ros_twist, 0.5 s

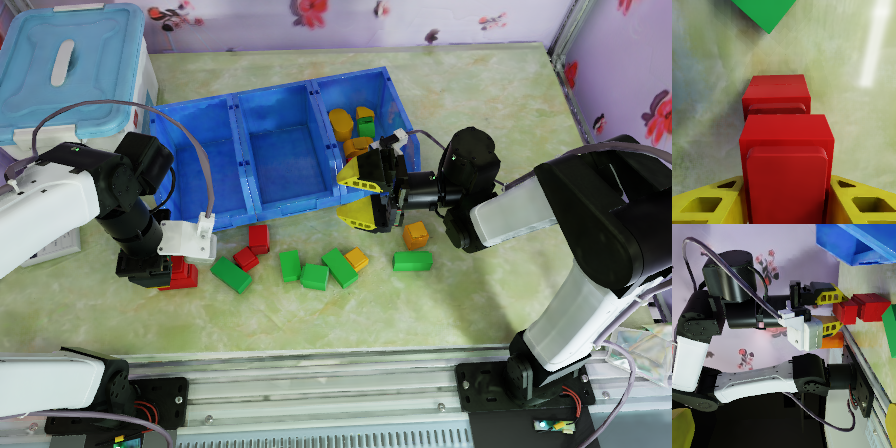R 253 -43 161, -3 100 0, -1 0 -100, 83. L 195 246 67, -1 1 -100, -100 -5 1, 31. Camera -106 -15 707, 50 -2 -87, -5 -100 0

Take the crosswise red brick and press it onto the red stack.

right_twist: {linear: {x: 0.000, y: 0.000, z: 0.000}, angular: {x: 0.00, y: 0.00, z: 0.00}}
right_gripper: {position: 0.083}
left_twist: {linear: {x: -0.001, y: 0.000, z: -0.004}, angular: {x: 0.00, y: 0.00, z: 0.00}}
left_gripper: {position: 0.000}
